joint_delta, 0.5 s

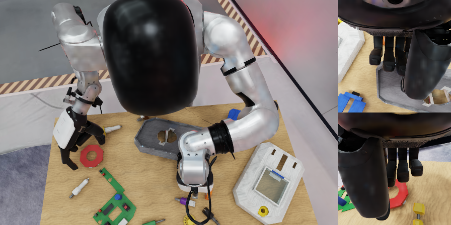R joints 21 -24 -1 -48 -14 39 -37, 118 -244 220, 39 34 -86, 62 -78 -3, 95, tips 11 58 192, -9 212 191, -14 78 131, -32 80 122, -51 87 115. L joints -110 41 -76 -10 30 75 -87, 166 74 268, -84 -18 -51, -53 8 85, 3, tips -58 -109 197, -68 -151 184, -50 -79 119, -66 -79 108, -83 -84 96. Camera 295 -6 895, -39 5 -92, 13 99 0

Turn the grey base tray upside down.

R510501496503491486499507t500500500i500500500r500500500 L481526479524380527574497t500501500
